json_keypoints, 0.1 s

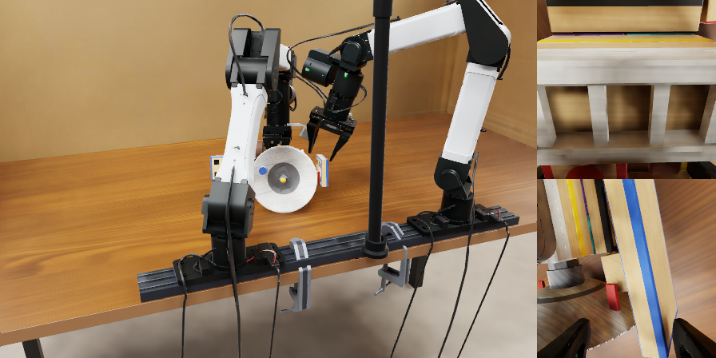R 210 -29 134, 11 25 -96, -59 -76 -26, 49. L 311 43 81, -28 10 -96, -88 38 29, 63. Camera -722 420 517, 87 -30 -40, -33 -95 -1
{"right": {"points": [196.7, -58.5, 249.0, 230.2, -2.2, 142.7, 189.4, -54.9, 124.4]}, "left": {"points": [344.3, 31.4, 196.0, 274.4, 58.8, 93.5, 347.5, 27.2, 69.1]}}

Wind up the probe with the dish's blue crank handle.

{"right": {"points": [195.7, -58.8, 246.5, 229.1, -2.4, 140.1, 188.2, -55.9, 121.8]}, "left": {"points": [343.4, 33.8, 184.0, 291.9, 55.7, 75.7, 329.6, 39.6, 63.0]}}
